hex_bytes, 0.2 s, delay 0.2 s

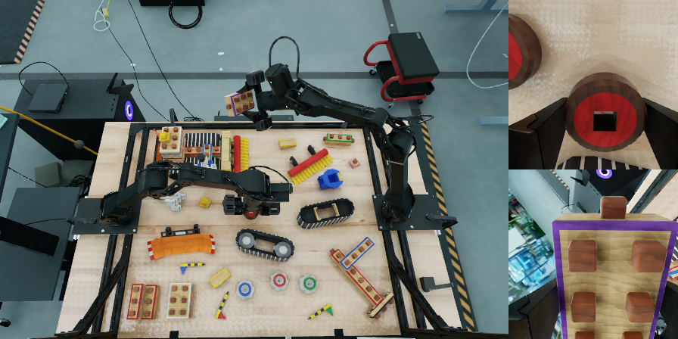R -37 776 611, -78 51 35, 19 74 -65, 63. L -7 988 315, -5 100 0, 100 5 1, 51. Camera 1016, 0 90 43, 100 0 0

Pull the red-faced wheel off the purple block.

800800800800800800B957FE7FA830800800800DD2
